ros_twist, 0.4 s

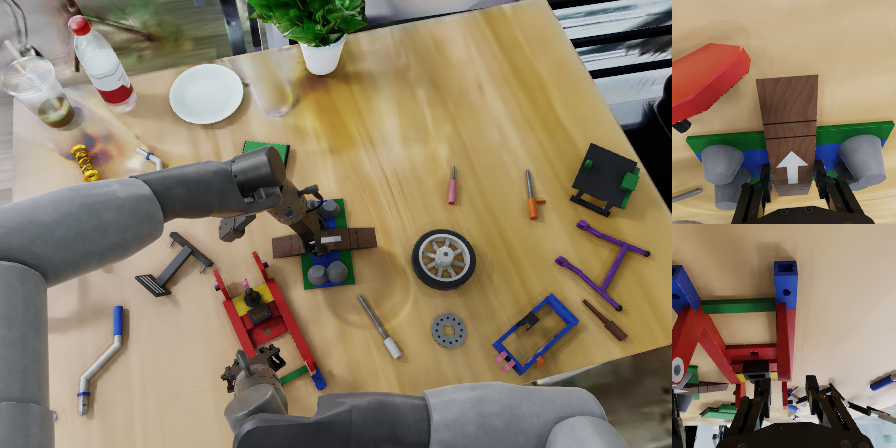R 266 169 67, 42 27 -87, -55 84 -1, 33. L 496 86 21, 7 -34 -94, 98 22 0, 40. Camera 123 25 878, 43 4 -90, 10 -100 0

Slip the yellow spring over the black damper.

right_twist: {linear: {x: 0.000, y: 0.000, z: 0.000}, angular: {x: 0.00, y: 0.00, z: 0.00}}
right_gripper: {position: 0.034}
left_twist: {linear: {x: -0.026, y: 0.001, z: -0.002}, angular: {x: -0.01, y: 0.00, z: 0.03}}
left_gripper: {position: 0.000}
